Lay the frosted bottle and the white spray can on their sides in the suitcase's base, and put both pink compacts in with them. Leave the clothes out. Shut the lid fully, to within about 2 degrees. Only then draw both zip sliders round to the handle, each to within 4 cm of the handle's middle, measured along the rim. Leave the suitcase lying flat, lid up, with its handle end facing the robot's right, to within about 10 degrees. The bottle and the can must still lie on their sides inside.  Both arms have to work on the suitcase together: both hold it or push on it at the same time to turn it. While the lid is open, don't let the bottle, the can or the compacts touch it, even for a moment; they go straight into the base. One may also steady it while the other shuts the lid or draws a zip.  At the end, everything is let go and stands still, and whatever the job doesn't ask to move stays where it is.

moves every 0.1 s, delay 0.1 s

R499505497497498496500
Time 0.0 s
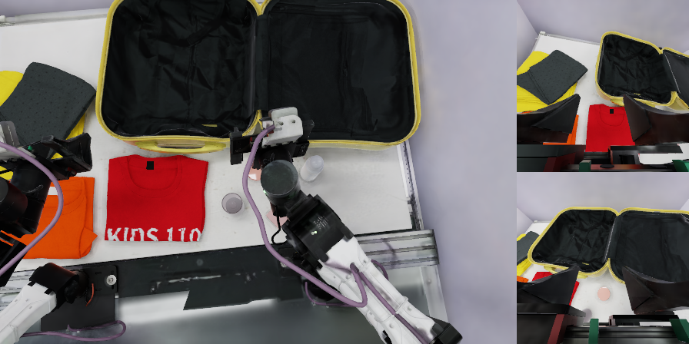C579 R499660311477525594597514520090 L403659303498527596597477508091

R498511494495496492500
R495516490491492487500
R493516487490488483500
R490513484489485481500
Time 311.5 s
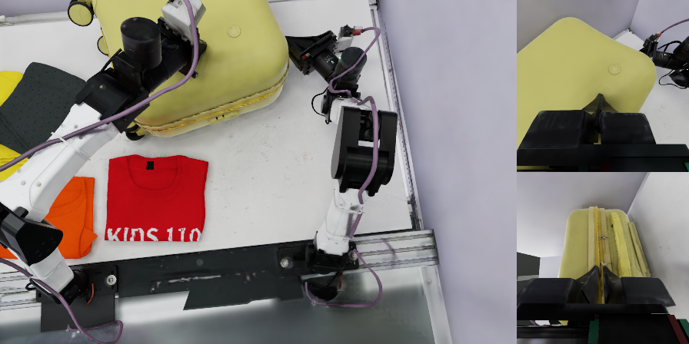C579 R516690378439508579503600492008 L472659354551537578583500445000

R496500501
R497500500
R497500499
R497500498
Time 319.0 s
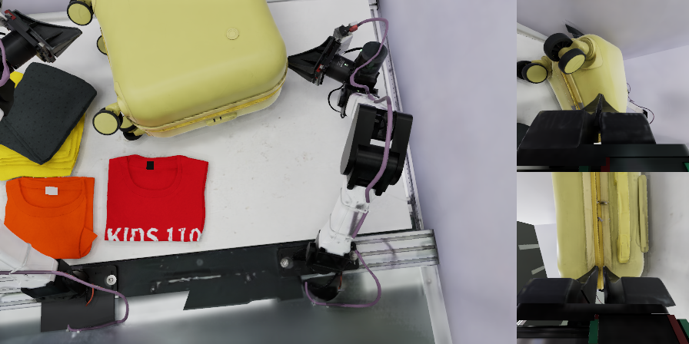C579 R517691364413506549504600493008 L398666367560516578536407491000

R506499508501505499500 L486500507507500485500
R505499507501505499500 L488502508507500485500
R505499506501504499500 L491501508507500486500
R504499504 L494504509506500487500
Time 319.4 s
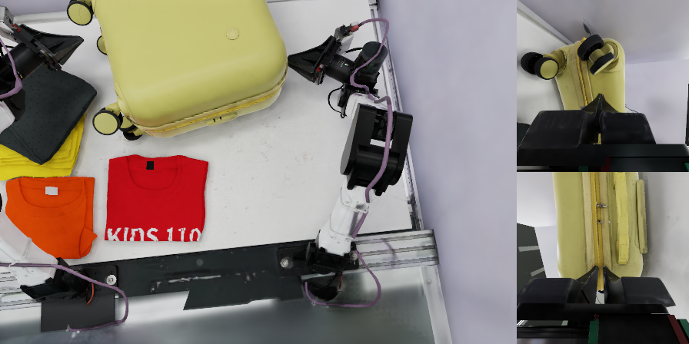C579 R518691365414507551504600493008 L394678369560513579521402500000

R503499502 L496505509506500488500
L497505509506500488500
L498495506509500492500
L501491507509500494500
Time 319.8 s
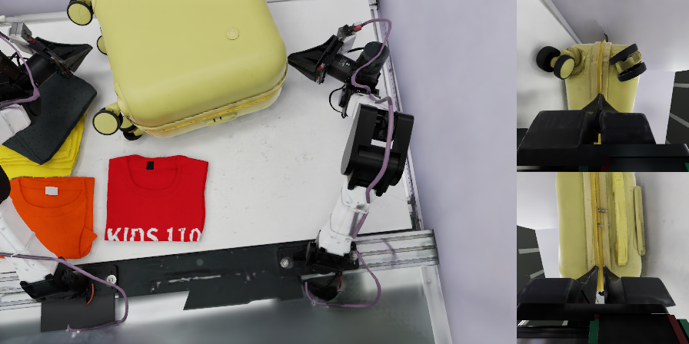C579 R519691366416507553504600493008 L393690372559512580506401510000

L504484507511500496500
L506483509511500498500
L505483509511500499500
L508478510512500500500
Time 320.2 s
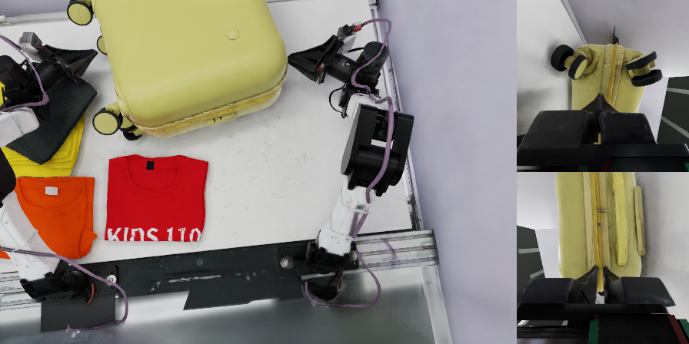C579 R519691366416507553504600493008 L393697372559512580500401515000

L512470511514500501500
L513465512516500502500
L512463512516501503500
L509463512516500503500
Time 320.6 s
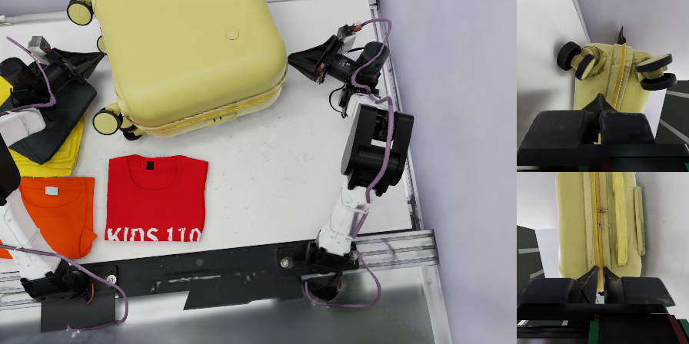C579 R519691366416507553504600493008 L396700373559513579498402518000

L508463512516500502500
L508465512516500502500
L507465511515500502500
L506464510516500502500
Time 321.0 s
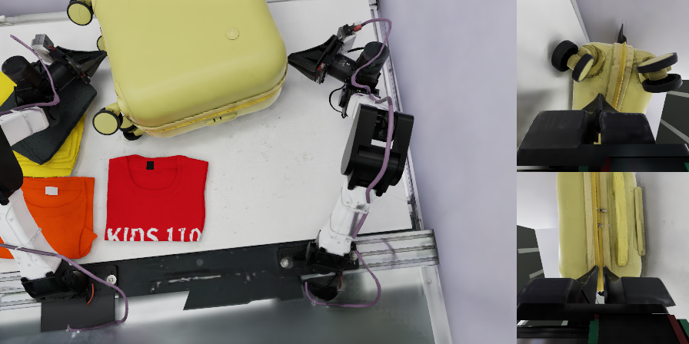C579 R519691366416507553504600494008 L398700374559513580498402517000

L503463509516500502500
L502463509516500502500
L502463509516500502500
L502463509516500502500
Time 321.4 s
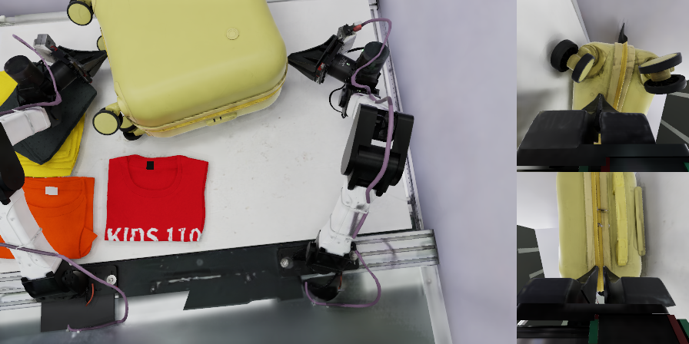C579 R519691366415507553504600494008 L399700374559513580498402517000

L502465507515501502500
L502472504512501502500
L501481501509501502500
L500487500506500501500
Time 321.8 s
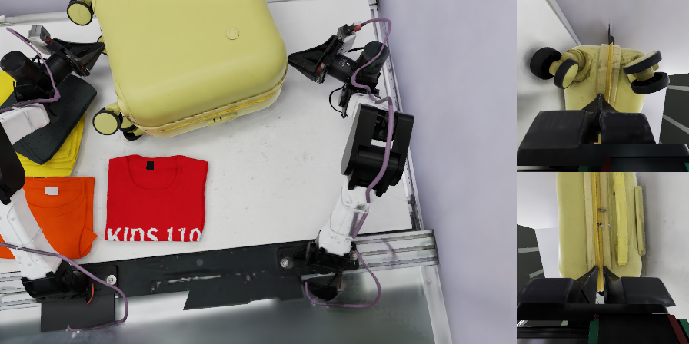C579 R519691366415507553504600494008 L399694376559507580500400508000

L500490499504500501500
L500492499
L500494499
L500496499
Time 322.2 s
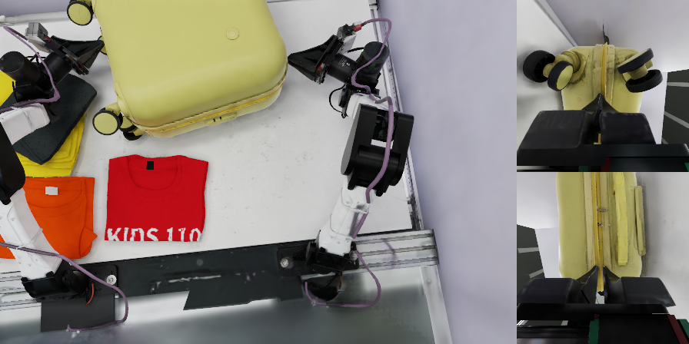C579 R519691366415507553504600494008 L399692377559504581500400505000

L500496499
L501496499
L500496499
L500496499
L500497499
hold
L500502499
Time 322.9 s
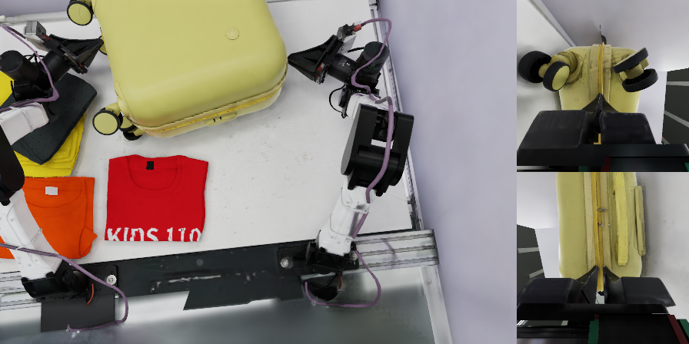C579 R519691366415507553504600494008 L399690377559503581501400503000

L500504500
L500505500
L500504499
L500504500
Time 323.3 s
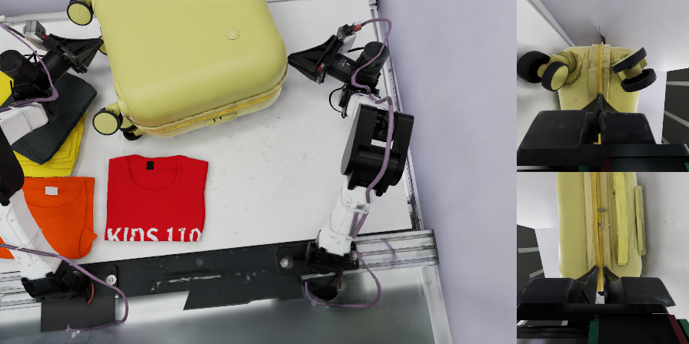C579 R519691366415507553504600494008 L399690377559503581501400503000

L500504500
L500503500
L500503500
L500503500
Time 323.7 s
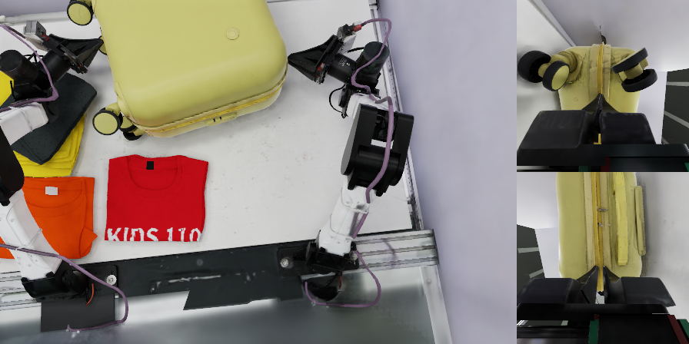C579 R519691366415507553504600494008 L399690377559503581501400504000

R494499496 L505503502500502500500
R488498491501501501500 L510503504499505500500
R485499488500499501500 L515503503499506500500
R484502487499497501500 L518502501500507500500
R484502489 L520506500499509499500
R484503487499499501500 L520509500498511499500
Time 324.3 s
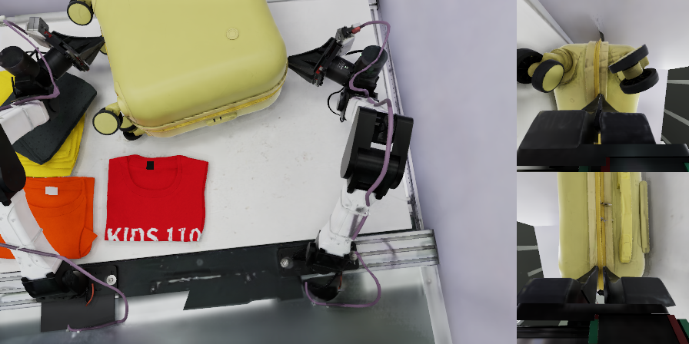C579 R517689363415506553505600496008 L401689377561503579501400504000

R484503482499502501500 L521510504497513499500
R484502477499503501500 L522511506497515499500
R484502474499504502500 L523513508497516499500
R483502472499504502500 L524514508497516499500
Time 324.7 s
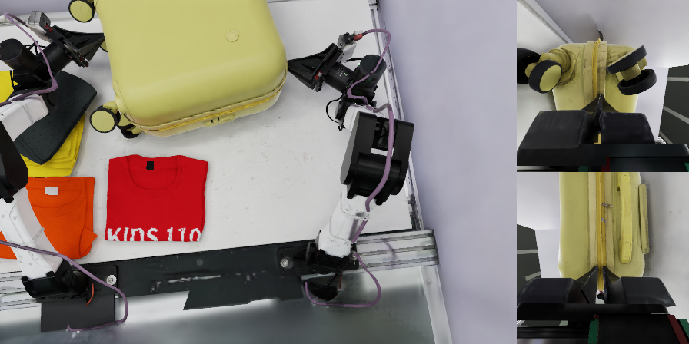C579 R517689360419506559505600497008 L402688379566504575501400504000

R482503471498504502500 L524515508497516499500
R481504470498504502500 L524516508497516499500
R480504471497503502500 L525516508497515499500
R478505471497502502500 L525517508497514499500
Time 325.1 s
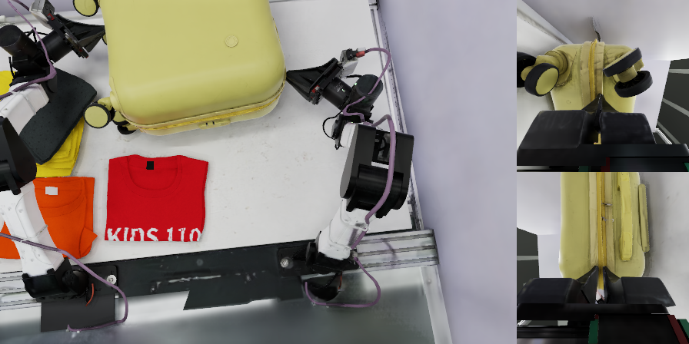C579 R517689353426506567505600496008 L404687384573502568501400502000

R478506475497500502500 L524518506496513499500
R477507477497498502500 L524519504496511499500
R480507485497497502500 L518521502495508499500
R484507490497497502500 L513522500495505499500
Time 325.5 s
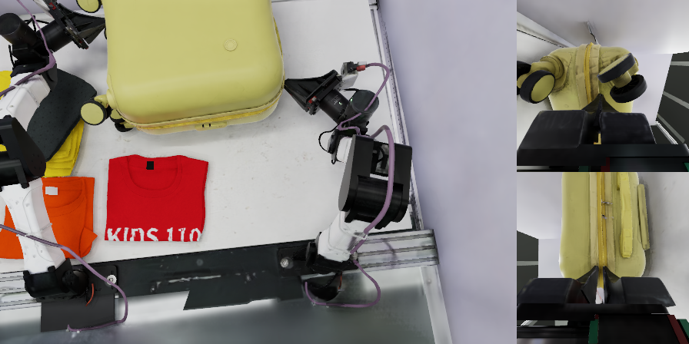C579 R516689348431506572504600496008 L405685387578501563502400499000

R486507492497497502500 L511522500495504499500
R487507493497497502500 L508522500495503499500
R489507494497498502500 L505522501495502499500
R490507496496498502500 L502522502495501499500
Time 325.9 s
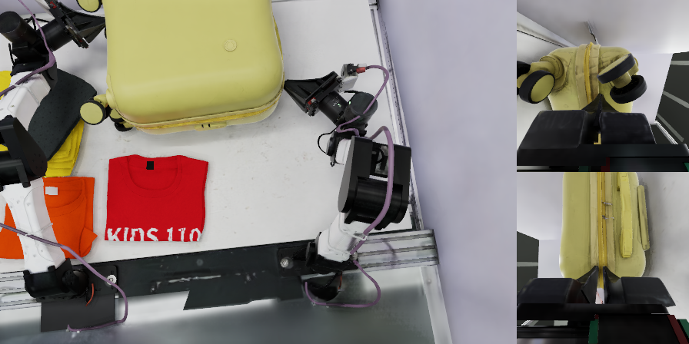C579 R516689348432506573504600496008 L405685387578501562501400499000

R492507497496499501500 L500522503495500499500
R492507497496499501500 L500522503495500499500
R492507497496499501500 L500522503495500499500
R492507497497499501500 L500522503495500499500
R492507497496499501500 L500522503495500499500
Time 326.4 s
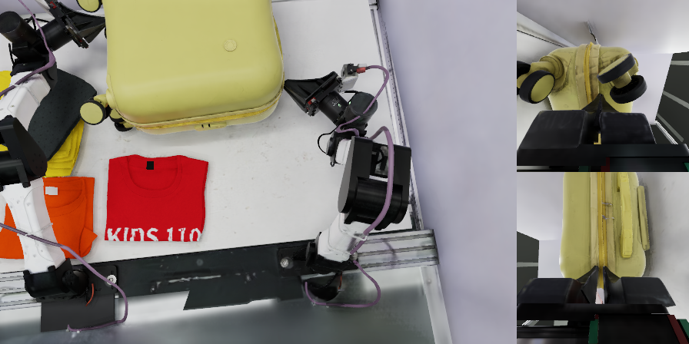C579 R516688348432506573504600496008 L405685388578501562501400499000

R492508496496499501500 L500521502495500499500
R492508496496499502500 L501518501496500500500
R492507497497498501500 L503512500497501500500
R493507497497498501500 L504504499
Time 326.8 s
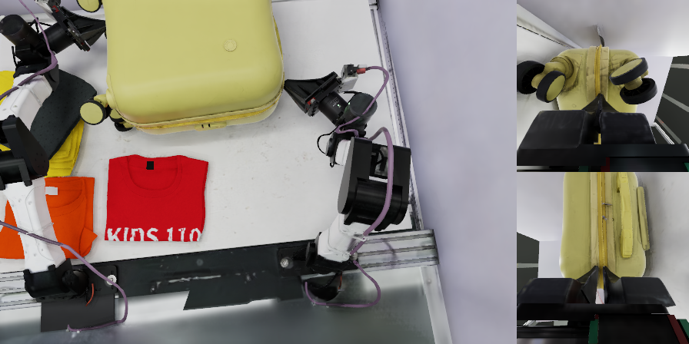C579 R516688348433506574504600496008 L404690388578502563501400503000

R493507497497497501500 L504502499
R493507497497497501500 L504502499
R493507497497497501500 L504502499
R493507497498497501500 L504502499
R493507497498497501500 L504502499
R493507497498497501500 L504502499
R493507497498497501500 L504502499
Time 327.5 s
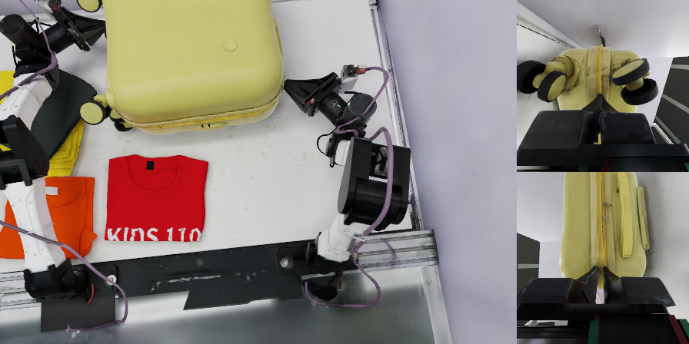C579 R516689348433506574503600495008 L404690388578503563501400503000

R493507497498497501500 L503502499
R493506497498497501500 L503502499
R493506497498497501500 L503502499
R496506495497496501500 L501501495
R499506492497495501500 L498499492501502500500
R509505490497495501500 L491498485
R517503487496495501500 L484497477
R524498482496495501519 L478492470499502500514
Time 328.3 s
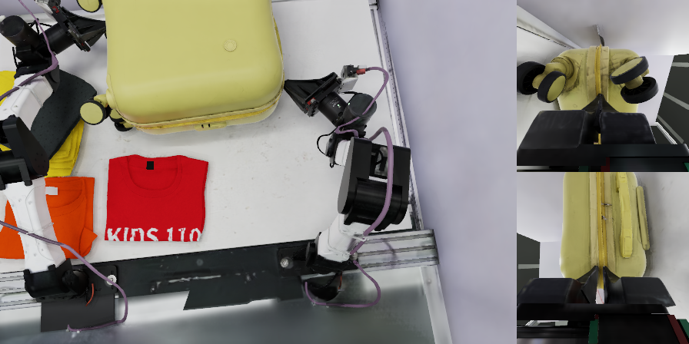C579 R516689347433506574503600494008 L404690388578502563502400501000

R529491480497496501519 L472488467498502500512
R533481481500500500540 L468481466498501500528
R533475483501502499527 L467479466497500499518
R530475483502503499540 L466466470499498499535
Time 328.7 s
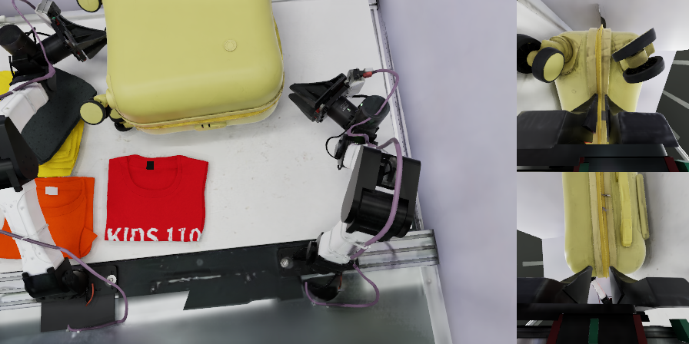C579 R521686341429507570502600491043 L404692378580505559501400506022

R528477483501503499527 L463441475505496500524
R524488489500503500527 L467432484511496501540
R520495493499503500511 L471432488512496502528
R517500496498503500505 L474444490510496502520
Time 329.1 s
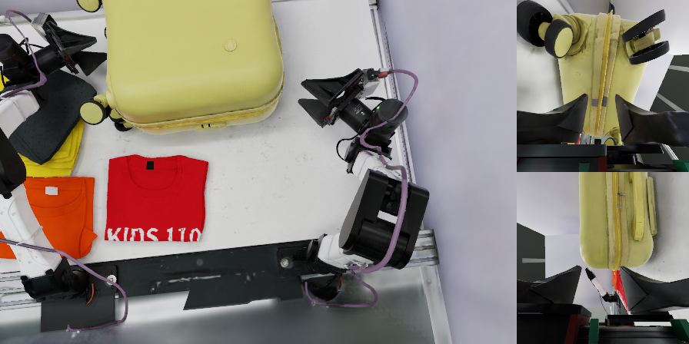C579 R525678337429506570503600495082 L400689372581507558500401512067

R517501497498504500500 L476456490508496501500
R518499497499504499500 L475459490506496501500
R518498498500504499500 L474458491507495501500
R517499499501504499500 L474457492507495501500
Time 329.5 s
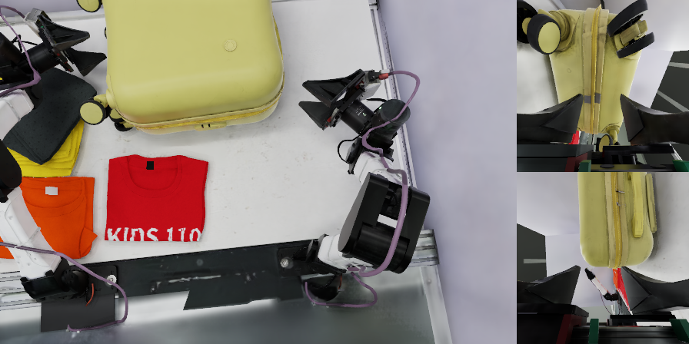C579 R525677336428507570502600493085 L400686370581506558500401511078

R516499500501504500500 L474455492508495501507
R516500501501504499500 L475455491508495501507
R516500501501504499500 L475456491508495501505
R516499501501504499500 L475458492508495501500
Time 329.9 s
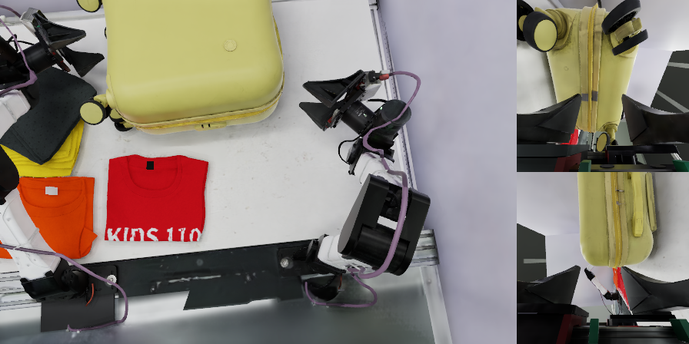C579 R526677335428507569502600493085 L399684369581506558500401510085

R516499501501504499500 L476460494508495501500
R514499502501504500500 L476462495507495501500
R508499501 L477463495507495501500
R502499501 L477463495507495501500
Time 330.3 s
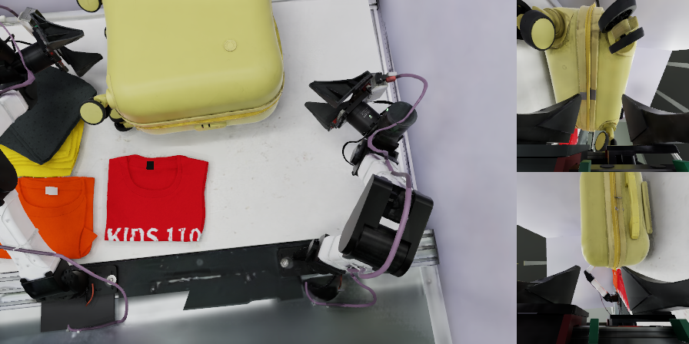C579 R529678336431507572502600493085 L398683369581506558500400510085

L479464495507496501500
L487470497506497501500
L497481498504499500500
L504493499
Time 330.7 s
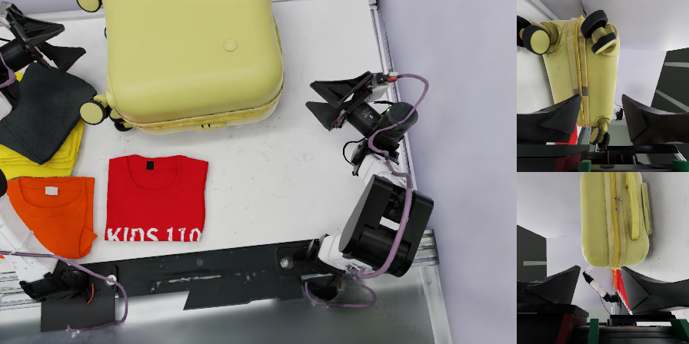C579 R530677336431507572503600493085 L391674368578504562501400504085

L504502500
L504505500
L503504501
L503504501
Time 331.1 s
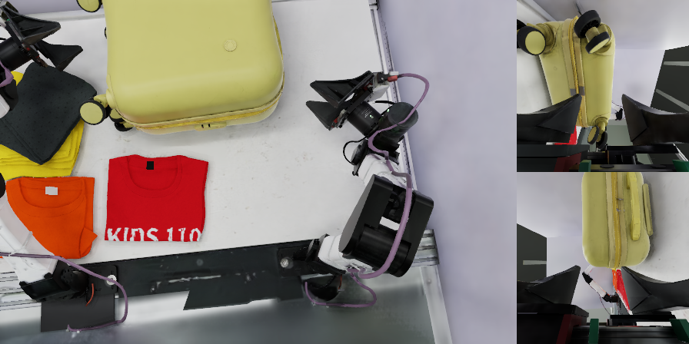C579 R530677336431506572503600494085 L391673367578503563501400503085

L502504501
L501504501
L500504501
L499504501
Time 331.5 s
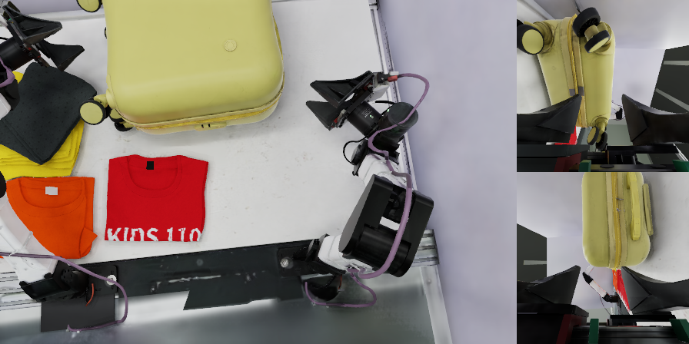C579 R530677336431506572502600494085 L392673367578502562501400503085

L499504501
L499504501
L499504501
L499504501
L499504501
L499503501
L499503501
L499503501
L499503501
L499503501
L499503501
hold
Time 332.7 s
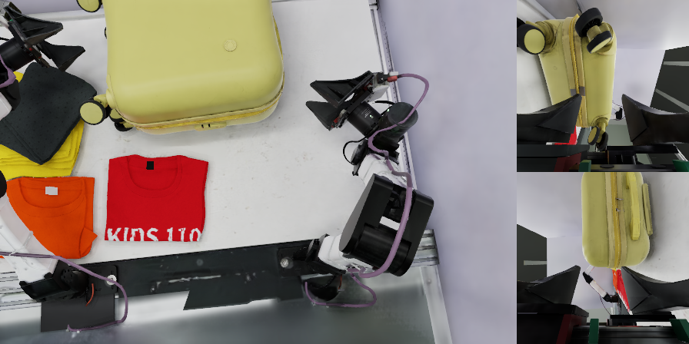C579 R530677336431506572502600494085 L392673367578503562500400504085

done
